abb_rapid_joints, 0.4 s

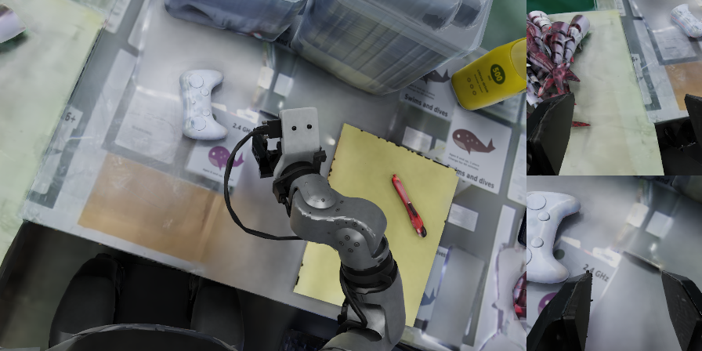R joints -36 -44 11 -23 91 66 -47, 330 -121 70, 70 22 -68, 31 -95 2, 50. L joints 40 64 104 -37 -63 85 -58, 158 280 203, 74 -32 -59, -36 -93 5, 80. Camera 142 30 704, 18 -22 -96, 14 -96 24
T_ROB_R: MoveAbsJ [-36.3,-44.1,10.5,-22.9,91.3,66.0,-47.3], vmax, fine, tool0;
T_ROB_R: g_MoveTo 50.0;
T_ROB_L: MoveAbsJ [39.7,63.5,104.2,-36.9,-63.1,85.1,-57.6], vmax, fine, tool0;
T_ROB_L: g_MoveTo 79.8;

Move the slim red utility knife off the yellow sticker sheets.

T_ROB_R: MoveAbsJ [-6.2,-63.6,-7.4,-24.8,67.0,50.7,0.1], vmax, fine, tool0;
T_ROB_R: g_MoveTo 45.2;
